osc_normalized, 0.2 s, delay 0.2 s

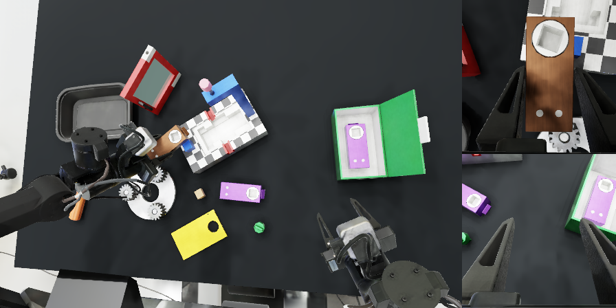R 261 -258 176, 74 35 -58, 43 -90 0, 55. L 389 106 104, 47 -44 -77, -78 -61 -13, 40. Camera 299 -196 730, 11 22 -97, 2 -97 -22

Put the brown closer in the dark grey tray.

[0.000, 0.000, 0.000, 0.000, 0.000, 0.000, -0.20, 0.090, 0.318, -0.028, -0.054, 0.017, 0.396, 1.00]
